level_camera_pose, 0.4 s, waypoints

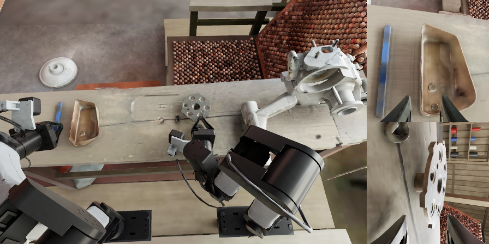R 64 680 299, -2 33 94, 3 -94 33, 36. L -350 600 251, 11 73 67, 98 -20 6, 27. Camera 715, 1 91 41, 100 -2 0
R516670325498533594503406533036 L412650313511573567598480506027

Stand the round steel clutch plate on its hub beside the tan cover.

R514669331493532595505406532036 L412650313511573567598480506028
